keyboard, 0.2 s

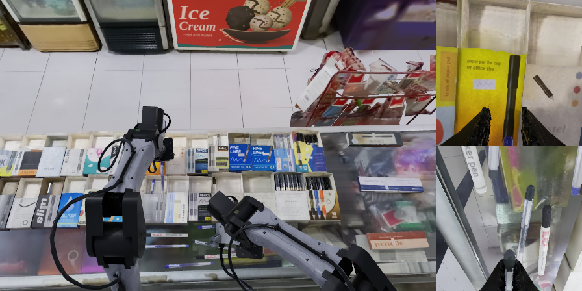R 110 862 167, 23 97 1, 9 -4 99, 8. L -175 873 446, -3 94 34, 100 -1 10, 26. Camera 934, 1 88 48, 100 -1 0

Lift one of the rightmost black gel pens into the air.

R> x8 L> a1 x1
